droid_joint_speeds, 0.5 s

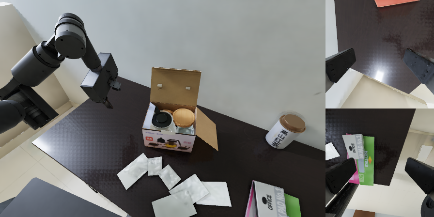R joints 165 -59 55 112 94 -136 -104, 369 -400 205, 3 3 -100, 0 -100 -3, 86. L joints -145 -62 134 -108 -52 116 27, 528 380 180, 22 0 -98, -97 -15 -21, 86. Torso joints 500. Base. Head 19 47. Camera 146 26 612, 65 23 -73, 33 -94 0

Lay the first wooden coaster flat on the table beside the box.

[0.00, 0.00, 0.00, 0.00, 0.00, 0.00, 0.00, 0.00, 0.00, 0.00, 0.00, 0.00, 0.00, 0.00, 0.00, 0.00, 0.000, 0.021, 0.019, 0.059, 0.00, 0.00]
